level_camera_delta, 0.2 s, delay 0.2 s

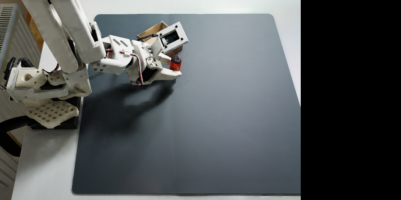R 42 440 331, 80 53 26, -30 0 95, 19. Camera 476, 0 85 52, 100 0 0

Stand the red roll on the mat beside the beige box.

R501508499500500500481
